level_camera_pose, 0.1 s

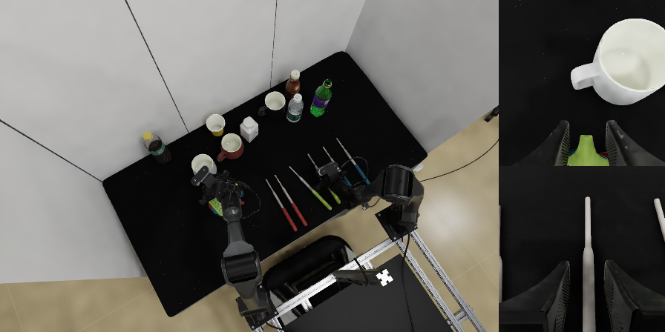R 264 1339 383, -36 67 65, 88 1 48, 26. L -168 1235 303, -41 86 31, 62 1 79, 28. Camera 1362, -1 96 29, 100 1 0
R566835346464567565588501548026 L458809326459586531562501579028

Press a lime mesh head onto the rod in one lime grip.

R566838346464567565588500548027 L458810325461586534565499576027
